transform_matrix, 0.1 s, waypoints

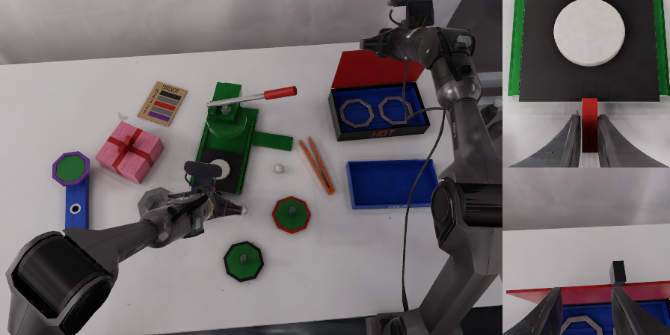R 552 -321 235, 71 2 -70, 0 -100 -3, 33. L 318 69 23, 48 -13 -87, -25 -97 0, 10. Camera -3 0 860, 42 -3 -91, -7 -100 0
right matrix: 0.703 0.000 0.712 0.552 -0.019 -1.000 0.019 -0.321 0.711 -0.027 -0.702 0.235; gripper: 0.033
left matrix: 0.839 -0.253 0.482 0.318 -0.218 -0.968 -0.127 0.069 0.498 0.002 -0.867 0.023; gripper: 0.010

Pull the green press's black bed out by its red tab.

right matrix: 0.733 -0.023 0.680 0.534 -0.052 -0.998 0.022 -0.301 0.678 -0.051 -0.733 0.227; gripper: 0.034
left matrix: 0.842 -0.249 0.479 0.318 -0.215 -0.969 -0.126 0.069 0.495 0.003 -0.869 0.023; gripper: 0.000
